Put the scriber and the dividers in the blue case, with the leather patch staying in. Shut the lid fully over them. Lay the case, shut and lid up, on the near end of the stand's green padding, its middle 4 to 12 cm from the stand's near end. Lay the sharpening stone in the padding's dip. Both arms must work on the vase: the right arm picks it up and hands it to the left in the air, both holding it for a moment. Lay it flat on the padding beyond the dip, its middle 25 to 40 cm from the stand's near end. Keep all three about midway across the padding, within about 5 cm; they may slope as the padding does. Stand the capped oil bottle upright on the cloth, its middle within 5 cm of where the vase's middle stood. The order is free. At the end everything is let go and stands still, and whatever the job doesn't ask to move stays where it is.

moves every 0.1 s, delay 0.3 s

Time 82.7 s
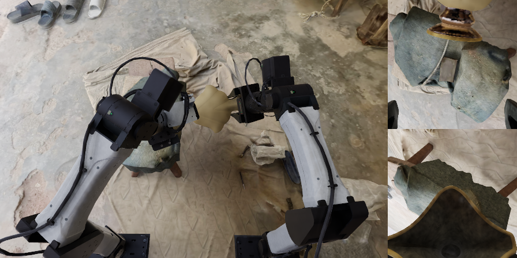C566 R529652338453579538521552417053 L482636318503587549530546417092

R495510501494500505490 L505522511499500505500
R496509501494500505490 L500521513501499503500
R495509501494500505490 L499516511
R495509501494500505490 L500506508
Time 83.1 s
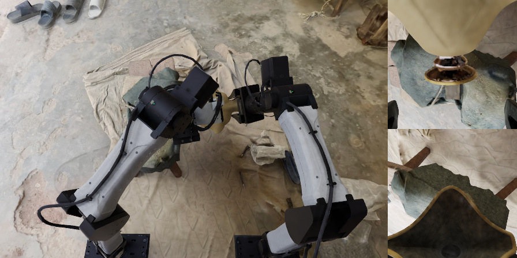C566 R530653338454581538520551416053 L495640322501588548516547414092

R495509501494500505490 L499495506504499499500
R495509501494500505490 L497494505503499500500
R494509501494500505490 L496495503
R495509501494500505490 L496495502
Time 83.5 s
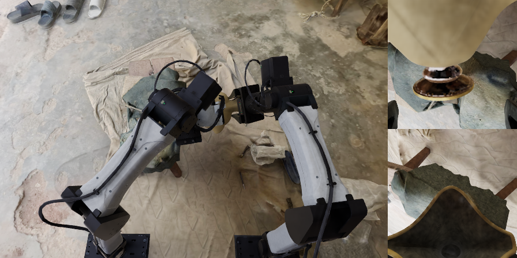C566 R530653338454581538520551416053 L496646324500588547515546413092

R495508501495499505490 L495495502
R495506500496499504490 L495495502
R495505500496499504490 L496495502
R495505500496499505490 L496495502
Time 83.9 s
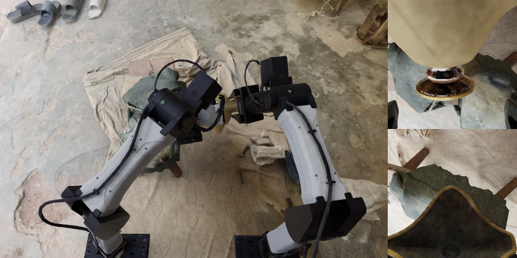C566 R530654338454581537520550415053 L496646324500588547515547413092

R495505500496499505490 L495495502
R495505500496499504490 L496495502
R495505500496499504490 L496495502
R495505500496499505490 L496495502
R495505500496499505490 L496495502
R495505501496499505490 L496495502
R495505501496499505490 L496495502
R495505501497499504490 L496501506
R495505500496499504490 L496507510503499500500
R495505501496499505490 L496514514503499499500
R495505501497499505490 L497519515503500499500
R495505501497499505490 L499516517504500497500
R495505501496499504490 L501513517505501496500
R495504501497499505490 L502510517506501495500
